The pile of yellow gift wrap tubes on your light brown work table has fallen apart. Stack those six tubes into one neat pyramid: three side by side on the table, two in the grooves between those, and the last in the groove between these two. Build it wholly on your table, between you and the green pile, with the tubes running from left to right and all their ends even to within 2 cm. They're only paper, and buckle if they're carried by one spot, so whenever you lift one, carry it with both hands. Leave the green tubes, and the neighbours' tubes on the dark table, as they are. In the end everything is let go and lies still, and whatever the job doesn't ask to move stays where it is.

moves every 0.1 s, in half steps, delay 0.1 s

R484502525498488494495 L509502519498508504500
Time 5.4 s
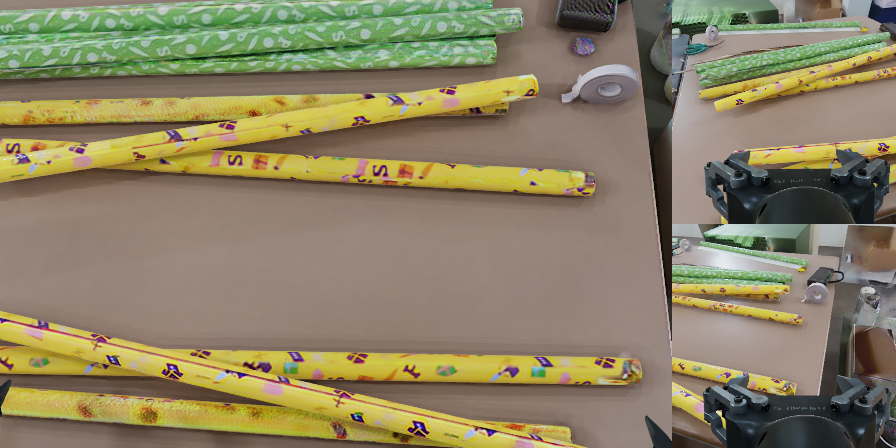C566 R582710299479558579597502524103e575669156 L413711306523560576596501470102e404660161

R468506550495478490495 L515506537493516508500
R471502548497480492500 L514504535496514506500e418492548
R471502548497480490494e596500555 L512506535494514506491e414480552
R466508556495476488495e615494572 L515512537491518507491
R466506550497478490500 L511506537495516508493
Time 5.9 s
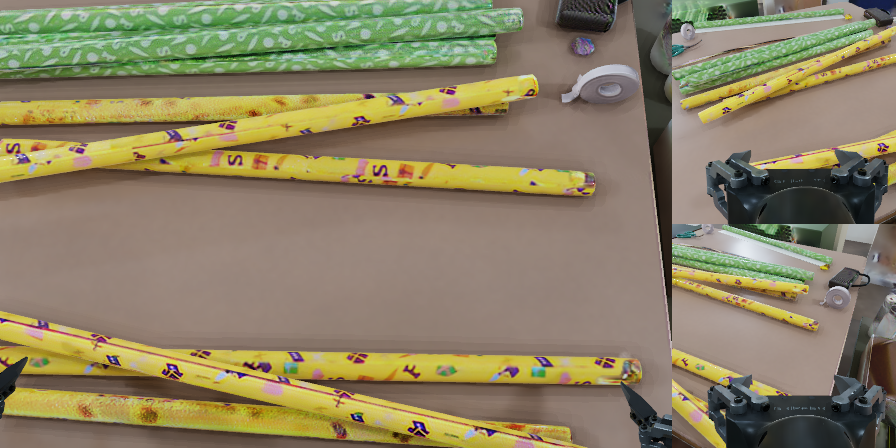C566 R574711312471564571591494542095e595670169 L417711315530566569590505457095e388658173

R468506550497478490493 L514508535494514506493e423470569
R464508556495474488494e623458603 L517508539491516507495e410456586
R470504552495478488500e619440599 L510510533493516508500
R475512546493478485494 L510510535494516506494
R466512554495474488495 L513510541491518507494e433450598
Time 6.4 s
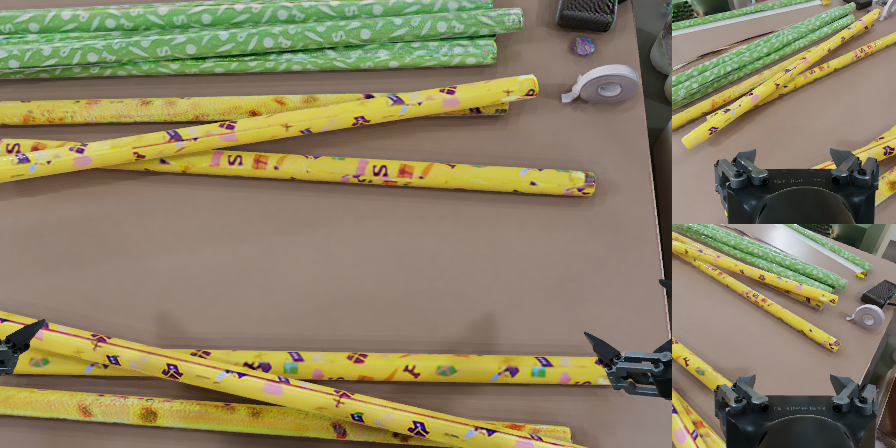C566 R567712323465569563581489558088e618663190 L421713323535571562583507445088e371652190

R475508548497478488500 L511506539493514508495e438436590
R472506550495480488493e554446614 L507508537493514510493
R468506558493476487494e547442632 L513512537491518507495
R480504553497478488500 L509506539493514508500
R476502554497480488494 L507510537493514508494e471412600
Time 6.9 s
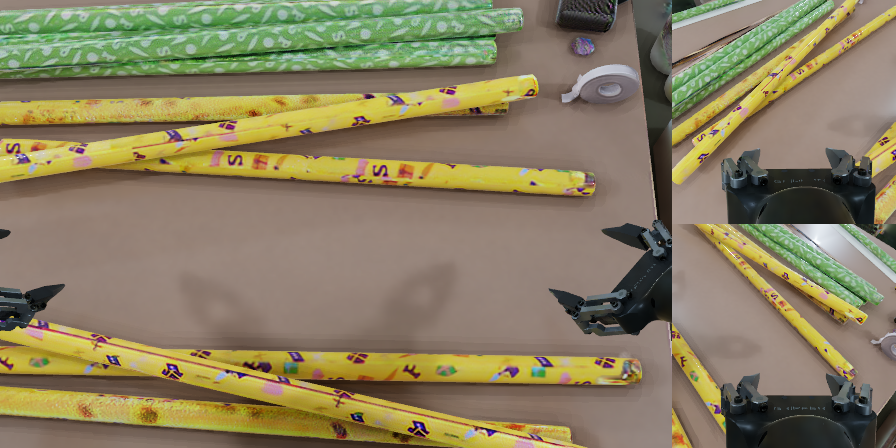C566 R558714336460576552566484574079e632652219 L425714333539576552574508433080e359639214

R466506560495476488495e506470619 L511510541493518508494e478386619
R476506554497478488500 L503510538493514510500
R476500560497480488493 L501512536493512510494
R466506560495476488494e475500604 L509510541493516510495
R472502556497480488500 L505508538493514508500
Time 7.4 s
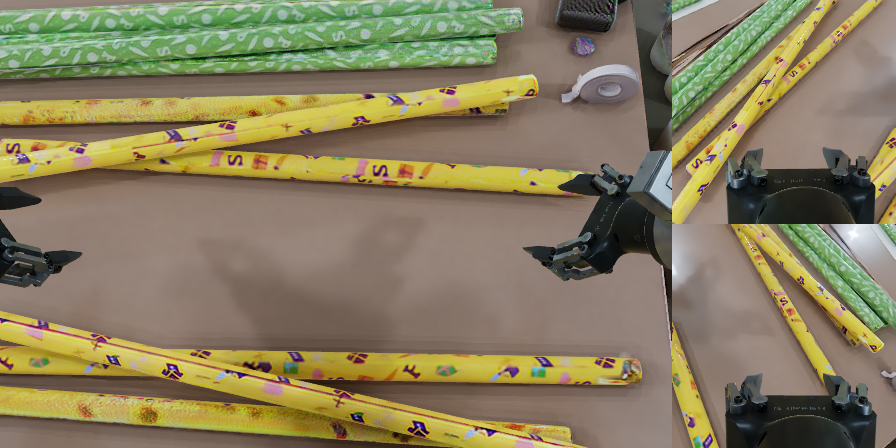C566 R551716348459582540547482586072e632649243 L430715343541581541562508422072e356616241

R470504556497482492494 L503510538493514508493
R466506560495476490494 L507510543493516510494
R470504554497480490500 L507502543495514508500
R470502556497480490494 L507504543493514508494
R466508558495476488495 L509508545493516508494
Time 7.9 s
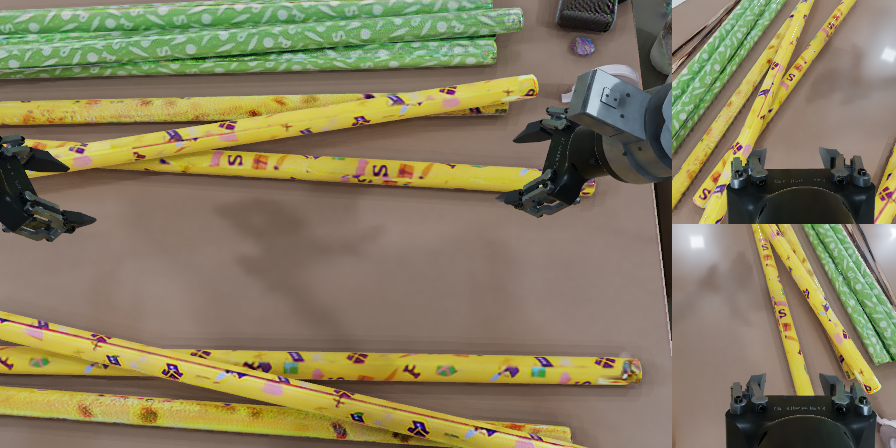C566 R543717362460587529528482594064e622649266 L433717352541586530550507414064e365601264

R470504556495480490500 L511502545495514508500
R472504554495482490493 L507506543495514508494e548482563
R470506562495478488494 L511506547493518508495
R470504554497480490500 L507504545495514508500
R472506554497480488494 L507502547495514508494
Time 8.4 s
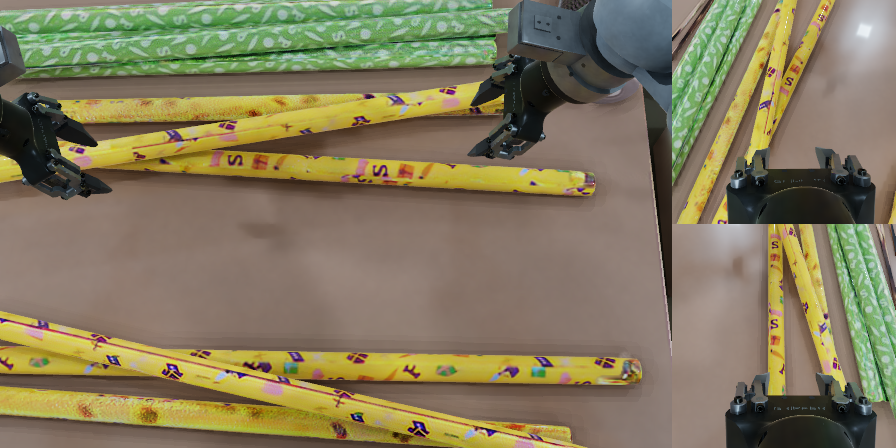C566 R534718375464592517506484599055e607645286 L437719362539590518535504406056e378596282

R474510556495476486495 L511506545493516508494
R473504548495482490500 L507502543497514508500
R483504541495486490495 L501504536497512508495
R488510535497484490495e427470543 L502508530497512508500
R484508531497486492500e431470537 L506506528497510508500
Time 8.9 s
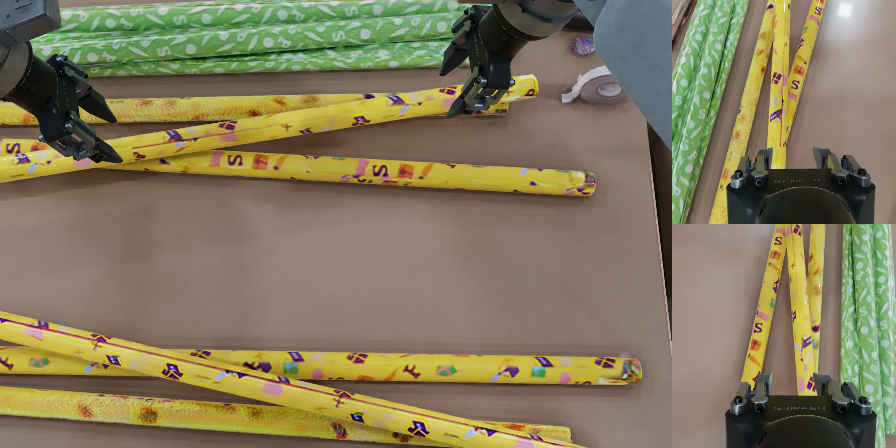C566 R527720387471596506484489598048e588640301 L440720371534594508521501402048e390596294

R496514524498494494500 L501512520503504510500
R499518514 L499516514507500511500
R499520508 L502518502505500508500
R496518504 L502514500504502506500
R496514504 L502514498502500506500
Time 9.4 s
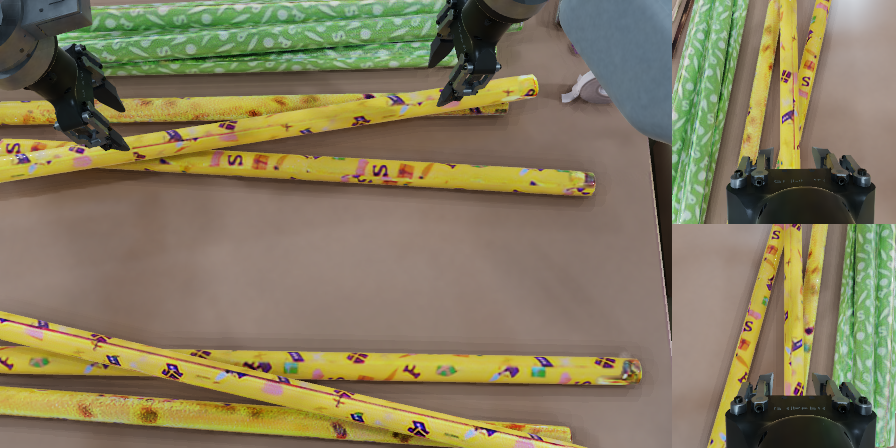C566 R526723390474596505481490598047e579638305 L440723374528595511519506402047e395596298

R496514504 L500514500504500506500
R498514504e488492505 L502514500504500506500
R496514504e490490505 L500514498502500506500
R502510504 L502510498
R500504504 L500506498
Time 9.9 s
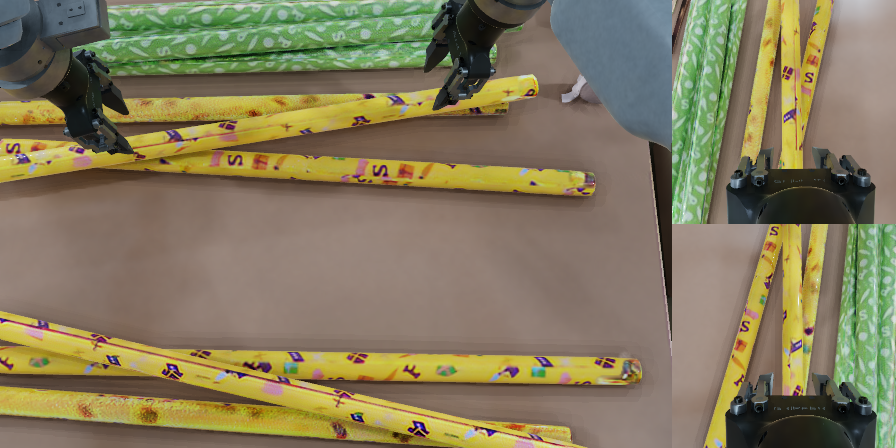C566 R525726391474596504481490598047e577637306 L441726375523596514519509402047e396596299

R498500502
hold
hold
hold
hold
hold
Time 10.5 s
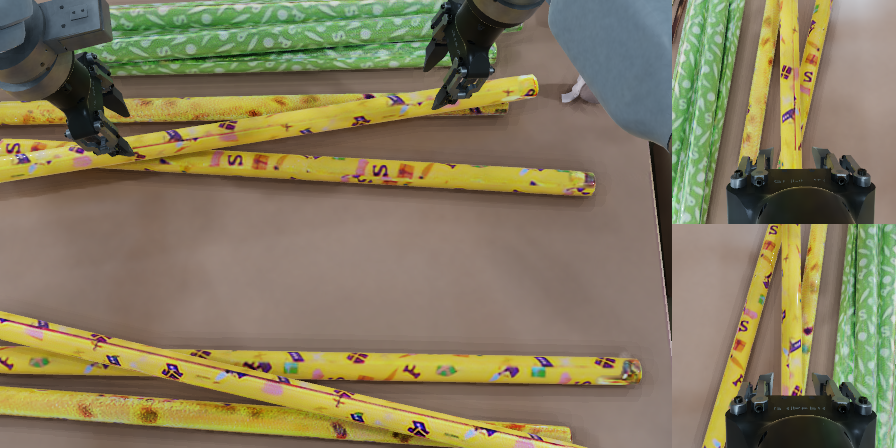C566 R525726391474596504481490598047e576638306 L441726374523596513519509402047e396597299

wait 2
R496518504 L496518504502500500500
R494536506 L491536509
R496550500 L494544506
R502548498 L498538506
R504532498 L502524504
R504514498500500500471 L504508502502500500470
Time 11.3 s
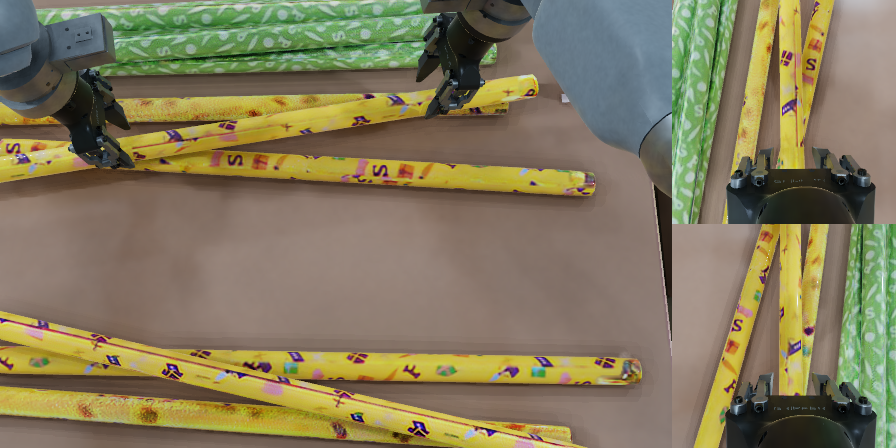C566 R524734392473596505481490598047e571641307 L439735375522596514519510402047e398602301

R502504498502500500471 L504496504502500500470
R502502498500500500480 L504496500500500500479
R502504498500500500492 L504496502500500500491
R502504498500500498492 L504496502500500498491
R502504498500500498492 L502498500500500498492
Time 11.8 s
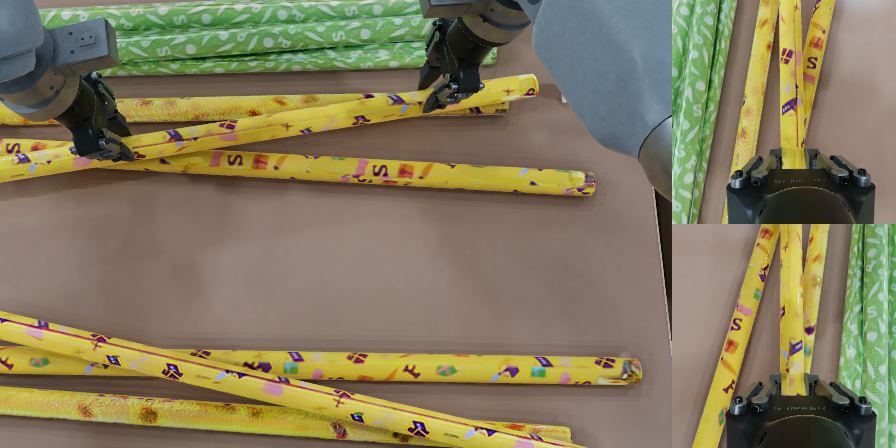C566 R524735392473596505481489598026e572641306 L439736375522597515519510402026e398602302

R502494498 L502490502
R500486498 L502482502
R500466498 L502462502
R498450500 L500450502
R498464502 L500466502
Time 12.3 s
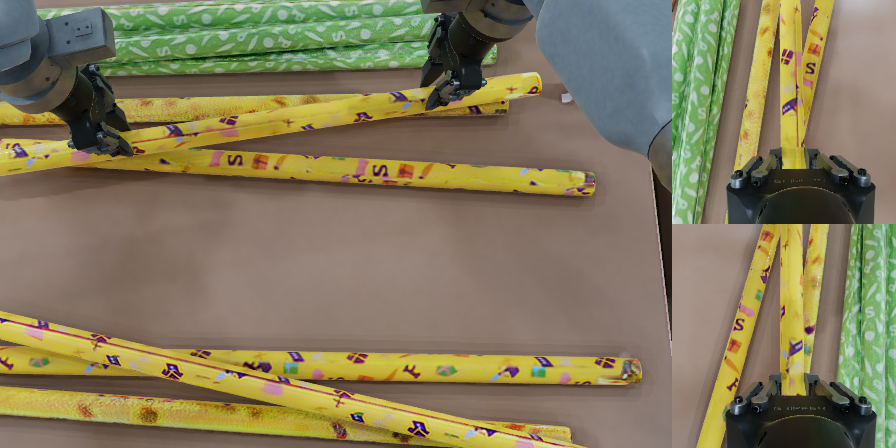C566 R525730392474597505481489598026e574640306 L440729375523596514519510402026e397600300

R496486500 L498490500
R496498496 L498504498
R496498498 L498504498
R496500498
hold
R512502471496506502490 L511504491498506500490
R524504444494512502490 L521506483494512500490
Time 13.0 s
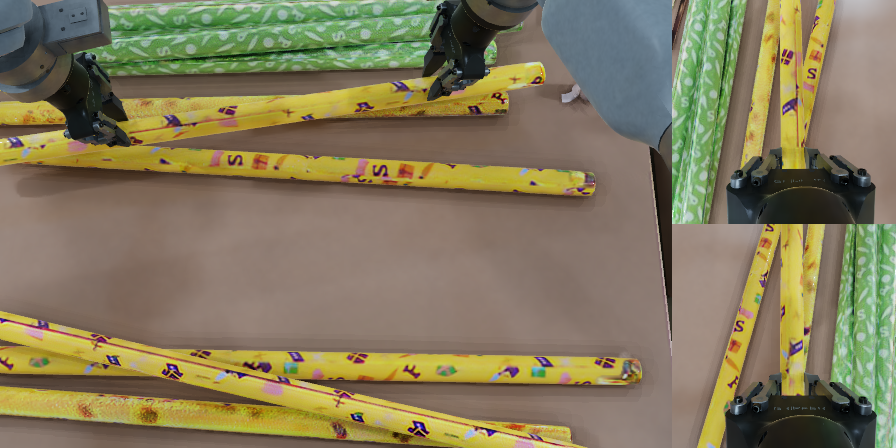C566 R525728391474596505483490598026e578638305 L440728375523596514518510402026e397598300

R524504450496510500490 L523506486494512500490
R521504451496508500490 L521504485496512502490
R524504444496512500490 L523504484494514502490
R529506436494514500490 L531506480494516500490
R527510436494514502490 L529512482492516499490
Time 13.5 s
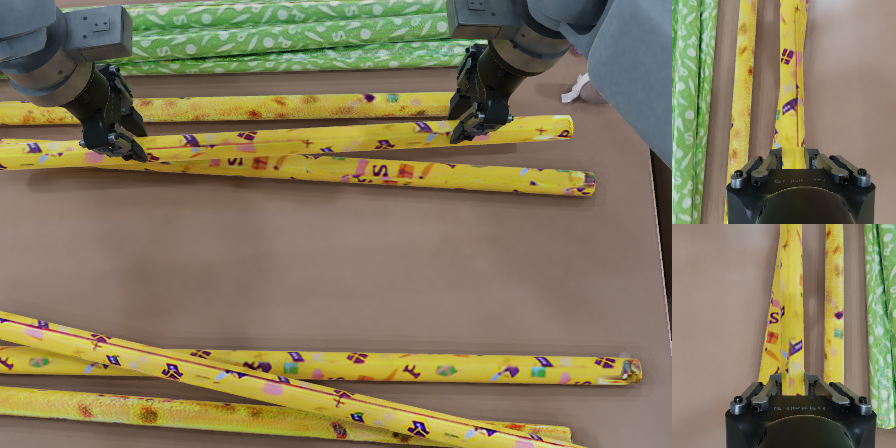C566 R533730376475597503495496600025e594639298 L447730370524597506506505400026e401598302

R526514438494514502490 L527514482492518499490
R526514444494514500490 L527514484494516500490
R514506467496510500490 L517508489496510500490
R507518484 L508518495
R506528494e506502494 L506528498
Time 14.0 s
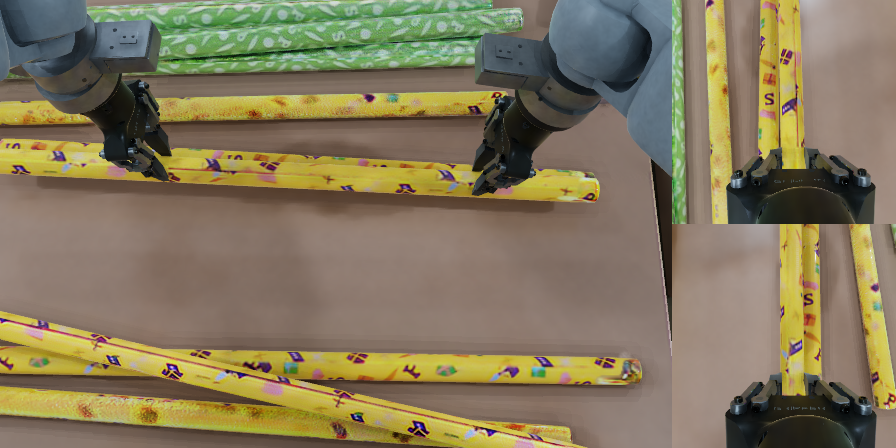C566 R538733364475597501505501600025e604641291 L451733367525597499495500400026e405601305

R507532492e504502496 L506532496
R506524494 L506526498
R504518496 L504518502
R504516496 L504516500
R504512498 L504510502
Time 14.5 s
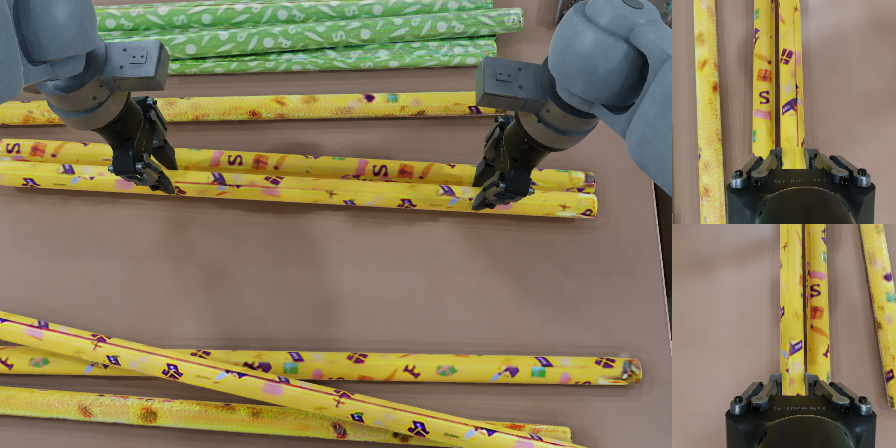C566 R538739362475597501505501600025e604642290 L452740366525597498495500400026e407604307

R502510500 L502508504
R502510504 L502508506
R502510504 L502508506
R504510506 L501506508
R503508510 L501504512
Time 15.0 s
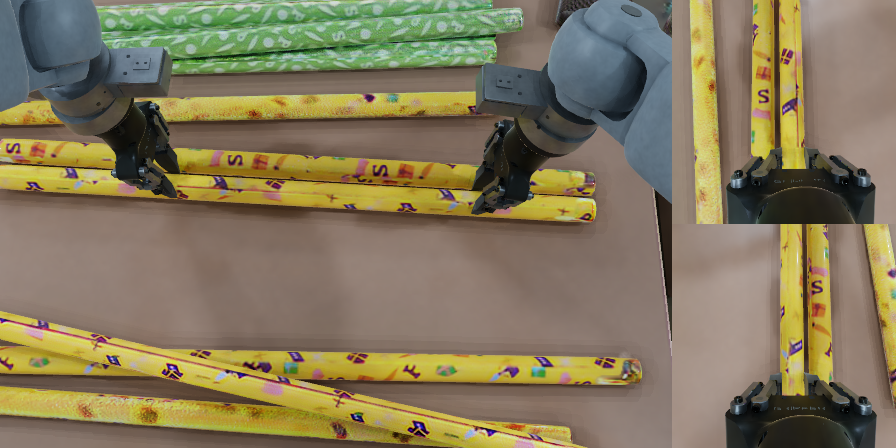C566 R539741362475597501505501600025e604643290 L452742366524597498495500400026e407606307

R503504508502500500514 L501500510500500500514
R502502504502500500505 L502498506
L502498504
L504498502500500500494
R502502504 L504500502500500500491
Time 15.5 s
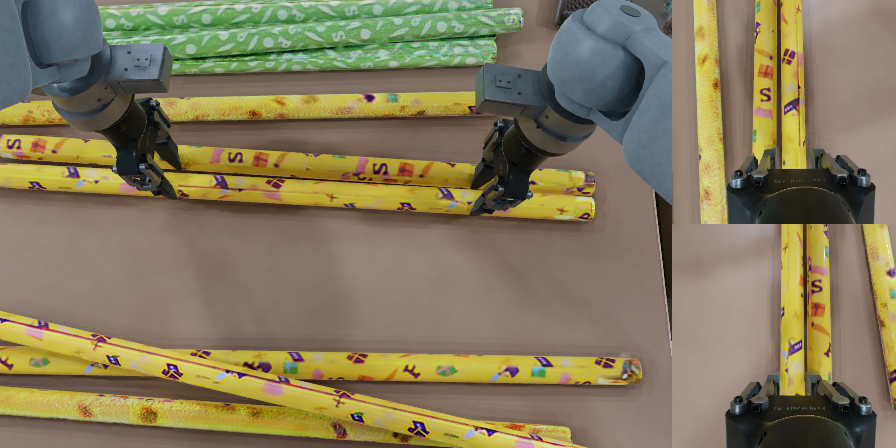C566 R538742363475597501505500600030e604644290 L452742367524597498495500400036e408607308

R502502502 L502500500500500500493
Le492504497
hold
hold
hold
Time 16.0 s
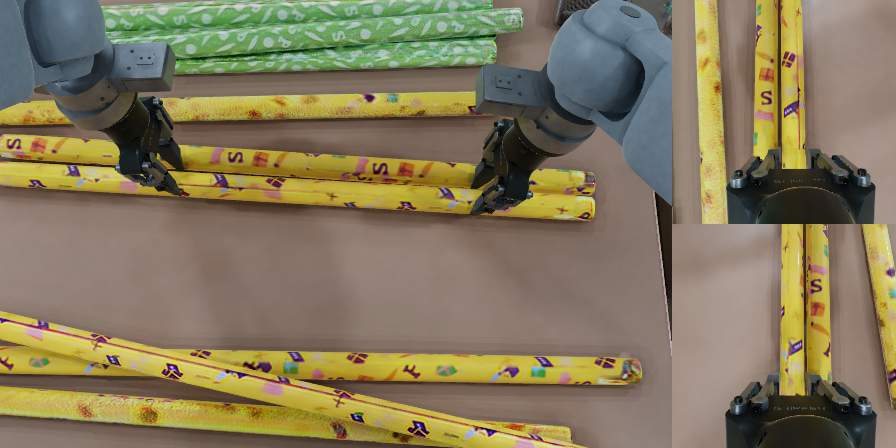C566 R539742363475597501505500600030e604644290 L453742368525597499495500400030e408607308

hold
hold
hold
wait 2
R500492500 L500492500
R500486500 L500486500
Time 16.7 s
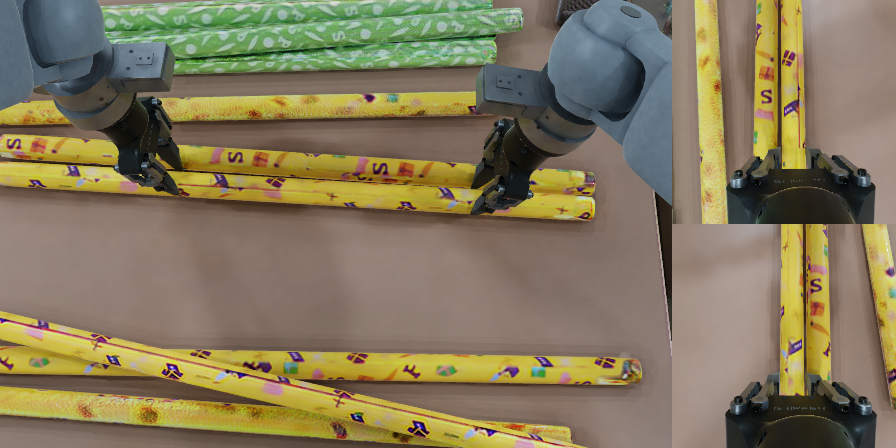C566 R539742363475597501505500600030e604644290 L453742367524597498495500400030e407607307

R500470502 L500470502
R500458502 L500460502
R482452523502498500500 L485456519504498502500
R467454544504496500500 L470460532506496502500
R454472559506494500507 L459476543508496505507
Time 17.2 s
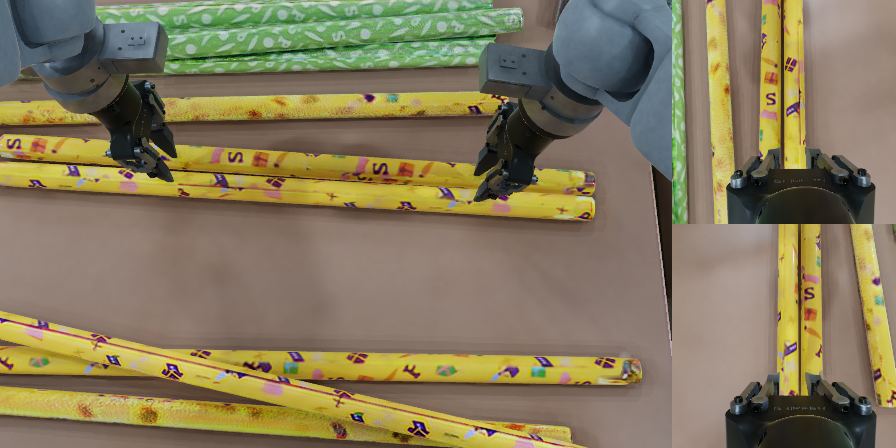C566 R536733367475597502504499600030e602641292 L450733370524597500496501400030e406603306

R456490561508496499507 L453492549508494507507
R458500559508496499505 L454498549508494507505
R473498536 L472500530506498504500
R475498538504498500505 L474498530506498504506
R468498552504496500505 L465498540506496504506
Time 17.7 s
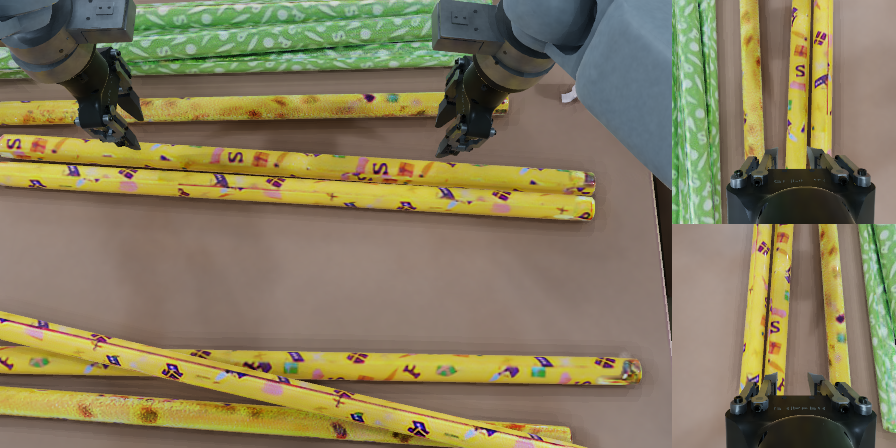C566 R528732378475597506500493600037e591640299 L442732378520598506499506400036e405603306

R460498555506496500500 L459498545506496504500
R475498538 L472500534506496504500
R482502531504500498506 L478502527506498504505
R482502529504498498506 L480504523504498504505
R478502527 L480504523
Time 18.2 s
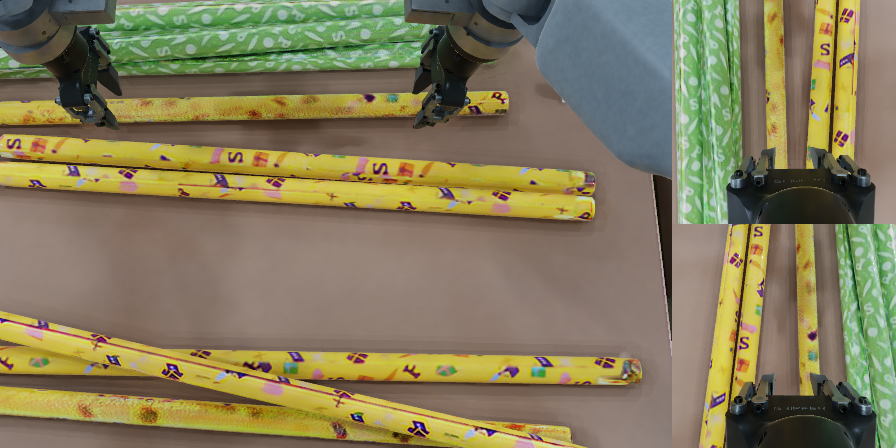C566 R521733389475596510498490599043e580640304 L434732386516598510502510401043e406605307

R486502523 L485502521504498502500
R491502517502500500500 L487500517
R493502514 L489502513
R493502512 L491502511
R491502509502498498500 L493500510502500502500
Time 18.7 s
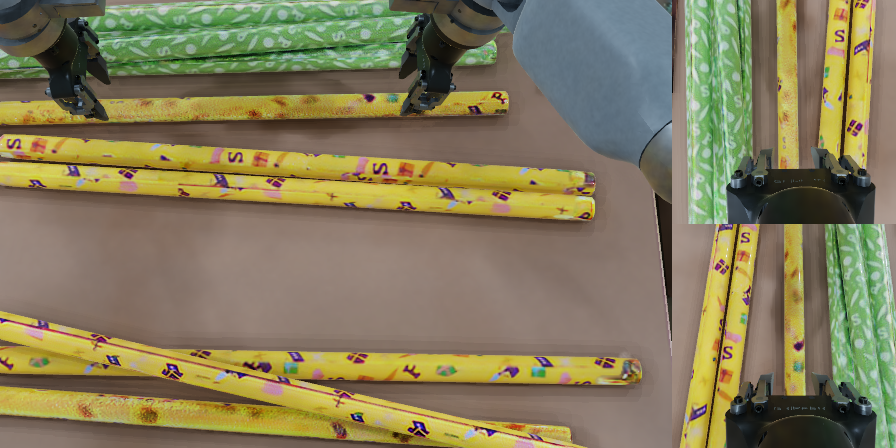C566 R517733394474596511497488599046e573641306 L430733390515598512504512401045e407607307

R491502507 L495500510
R491502507 L493500510
R493500510 L493500510502498502500
R498500506 L495500508
L500500504
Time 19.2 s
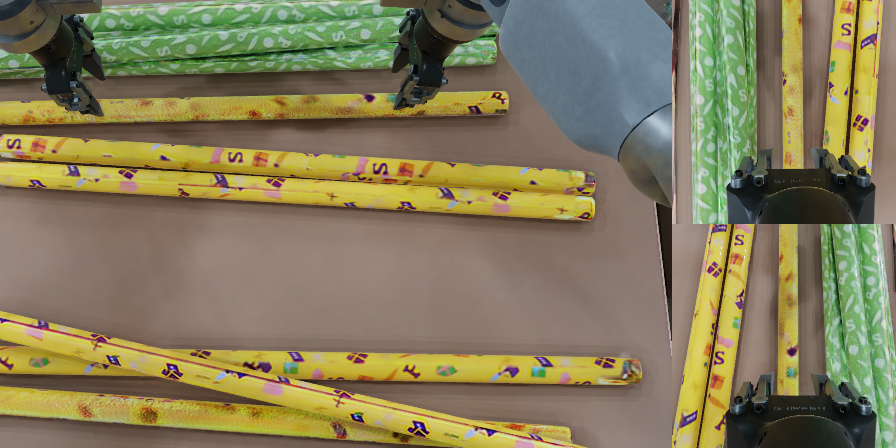C566 R516734396475596512496487599046e569641307 L429734391514598513504513401045e408608308

hold
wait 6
R500518500 L502516504
R500538500 L502536504
R500550496 L502546500
R502548496 L502542500
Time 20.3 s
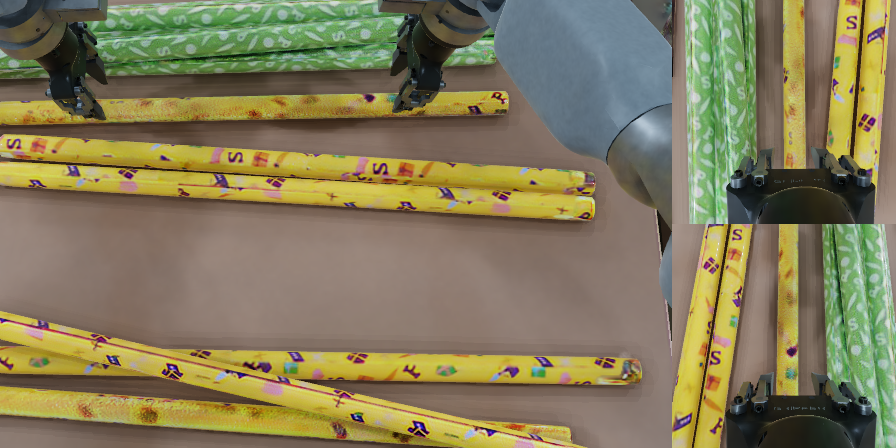C566 R515739396475596512496487599046e567642307 L429740392513598513504513401045e409612309

R502530498 L502524502
R502514500500502500472 L502508502500502498472
R500504500500500500472 L504498504502502498472
R498502500500500500480 L502498502500500500480
R498502500500500500491 L502500498500500500491
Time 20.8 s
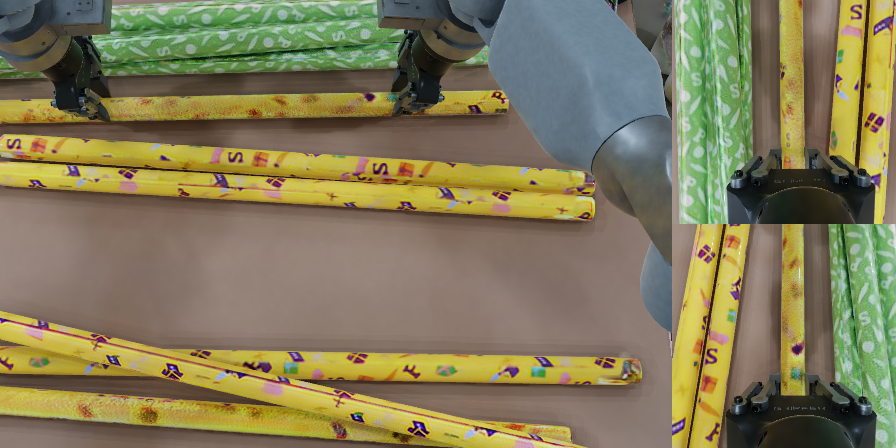C566 R516742396475596512496487599027e565645307 L429743392513598514503513401026e410615309

R498502498500500500492 L502500498500500500492
R498502498500500500492 L502500498500500500492
R498494498 L502492498
R498486498 L502484498
R498466500 L502464500
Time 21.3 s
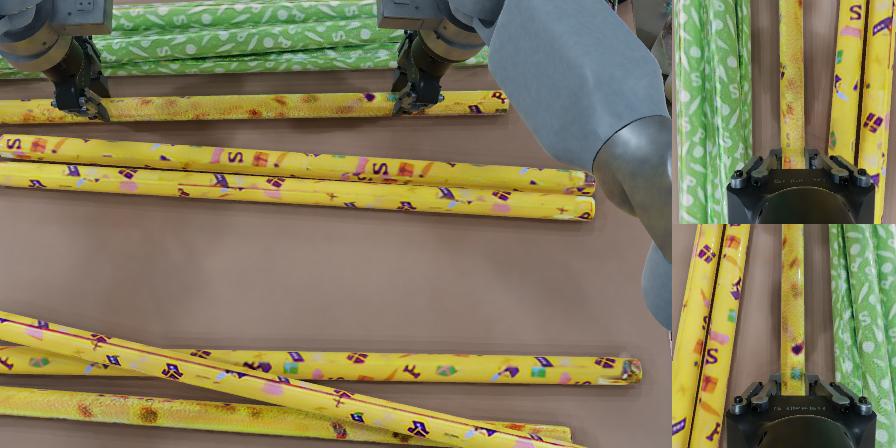C566 R516742396475596512496487599026e565644307 L429742392513598514504513401026e410614309

R498450500 L502450502
R496464502 L502464504
R496486500 L500488502
R496498498
R496498498
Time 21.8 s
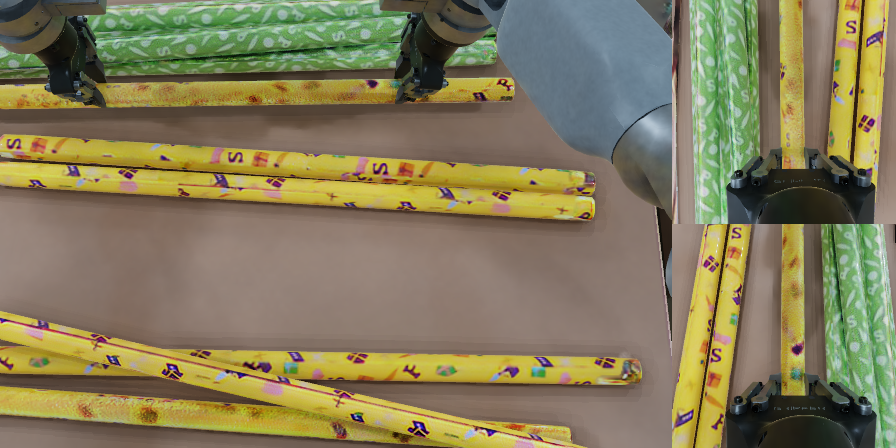C566 R516735396476596512496487599026e569641307 L429735392513598514503513401026e409609308

R496498498
R496498498
R496498498
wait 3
R512488475496502502490 L513488481496502500490
R525476452492504501490 L527476462492504499490
R525474458 L530474466494504498490
R525486456496502500490 L531488462494504500490
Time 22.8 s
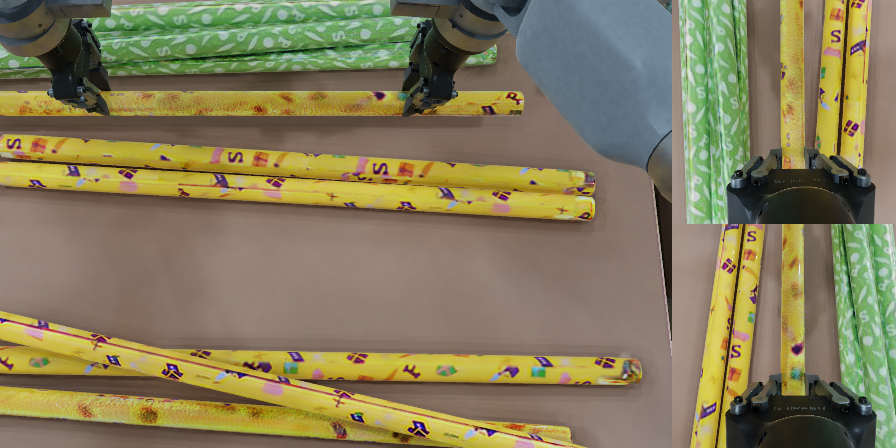C566 R520732389475596509498491600026e578640304 L433732387514599510502510401026e408605307

R530496442496502500490 L532498450494504500490
R535498434494502500490 L538500444494504500490
R521500455 L527500460
R523500457498502500490 L527500462496504500490
R530502444496504500490 L531500452496504500490
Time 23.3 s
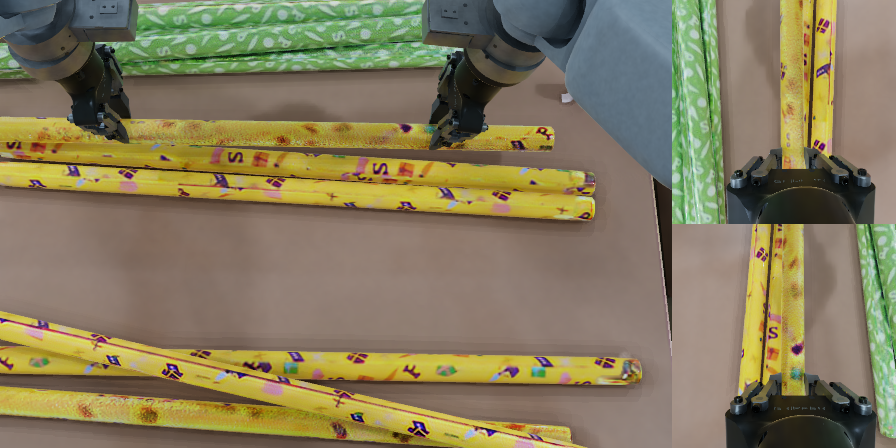C566 R526731376476597505501495600026e593639298 L440731377513599506499506400025e406600306

R535502434 L538500444494504500490
R523502455 L527500462
R523502457496502500490 L527500462496504500490
R530504446494504500490 L531502456496504500490
R534506438494504502490 L538504448494506500490e492496495
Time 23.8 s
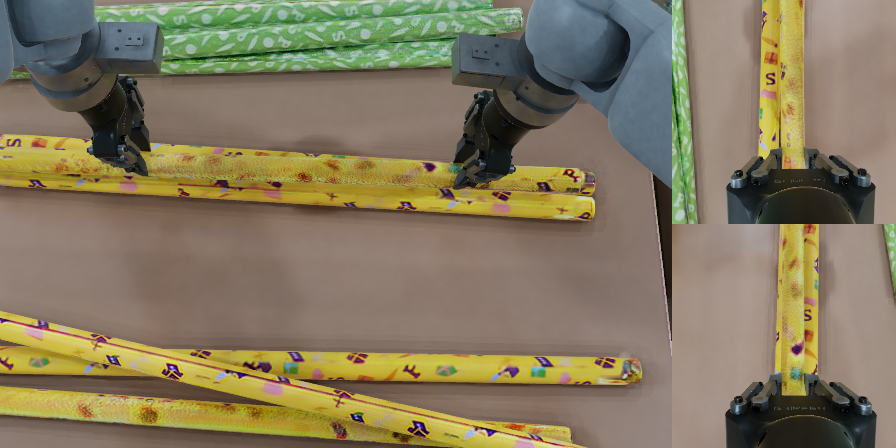C566 R534731362475597502504499600026e604640291 L447732365513599501496502400025e406597305

R525506456 L529502462496504500490e492500497
R516520477 L517518479
R507534488 L509532487
R507536488 L509534489
R509530491 L509526493
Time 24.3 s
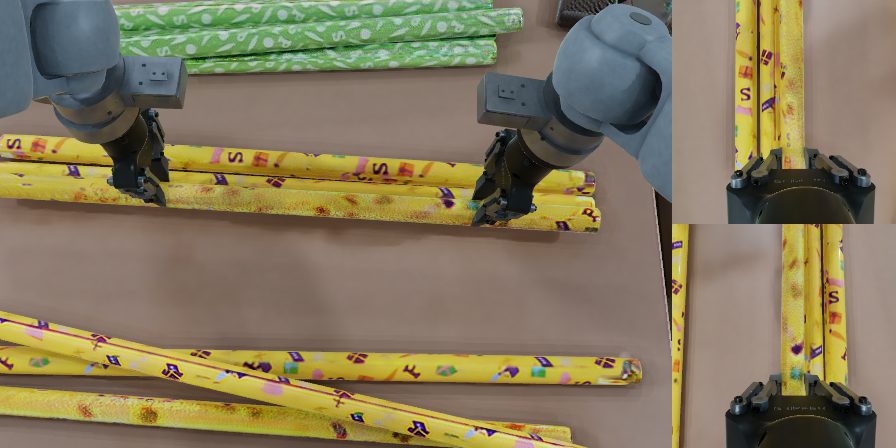C566 R537736356475597501505500600026e609641286 L451736360513599500495500400025e405599305

R506524494 L508520495
R506520496 L506516496
R506516498 L506512498
R506514500 L506510502
R506514502 L506510504
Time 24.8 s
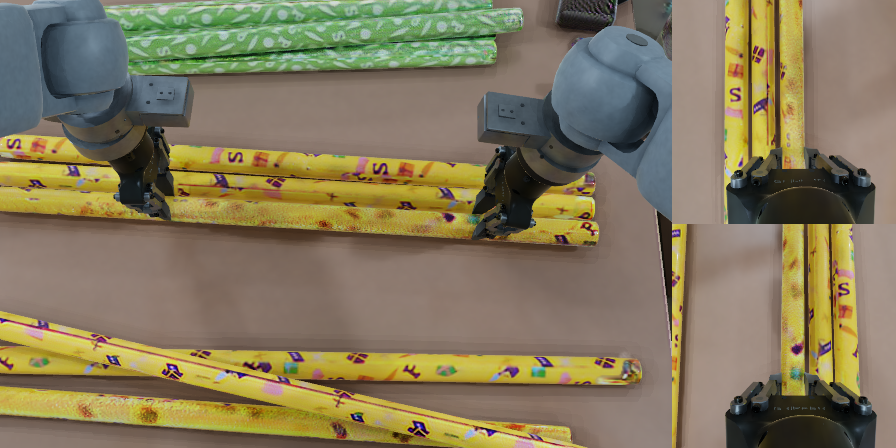C566 R538740354474597501505500600026e610643285 L451741358513599499495500400025e406602306

R504512504e496492506 L506508504
R503510508e493490510 L503506508
R505508512 L505504512
R503506508500502498514 L505502510500500498514
R504504504 L504500504500500498505
